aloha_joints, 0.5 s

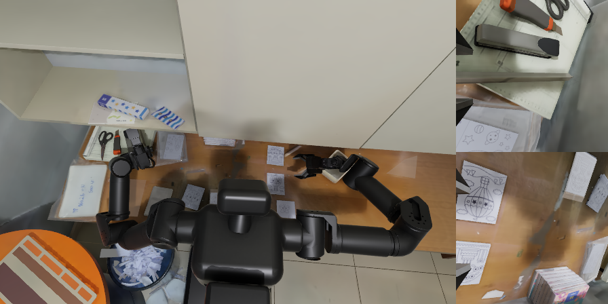R joints -27 -95 43 -117 -30 -10 45, 373 -272 175, 22 66 -72, 93 9 36, 74. L joints 3 44 30 -116 109 67 75, 415 479 151, 57 30 -77, 47 -88 1, 49. Camera -176 37 1209, 51 2 -86, 7 -100 2
[0.050, 0.768, 0.525, -2.023, 1.910, 1.169, 1.313, 0.46, -0.465, -1.656, 0.751, -2.034, -0.532, -0.181, 0.779, 0.69]

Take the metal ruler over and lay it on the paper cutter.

[0.072, 0.789, 0.521, -2.031, 1.914, 1.150, 1.305, 0.47, -0.465, -1.656, 0.751, -2.034, -0.532, -0.181, 0.779, 0.70]
